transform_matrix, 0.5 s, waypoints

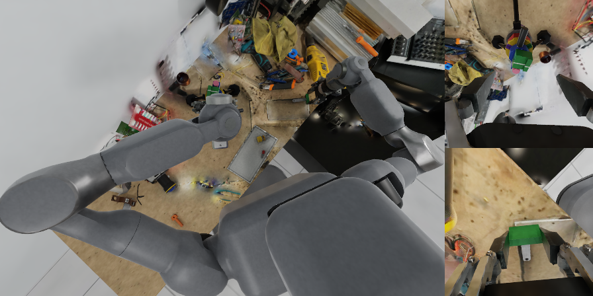R 348 -429 23, 5 15 -99, -95 30 -1, 46. L 415 23 319, 43 -10 -90, 30 95 3, 87. Camera 172 95 1094, 11 -5 -99, -39 -92 0
right matrix: -0.299 -0.953 0.054 0.348 -0.941 0.304 0.150 -0.429 -0.160 -0.006 -0.987 0.023; gripper: 0.046
left matrix: -0.854 0.295 0.429 0.415 0.280 0.955 -0.100 0.023 -0.439 0.034 -0.898 0.319; gripper: 0.087

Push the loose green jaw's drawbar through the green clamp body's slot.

right matrix: -0.300 -0.953 0.053 0.347 -0.940 0.304 0.152 -0.431 -0.161 -0.005 -0.987 0.047; gripper: 0.000
left matrix: -0.854 0.297 0.427 0.414 0.281 0.954 -0.101 0.022 -0.438 0.034 -0.898 0.319; gripper: 0.088
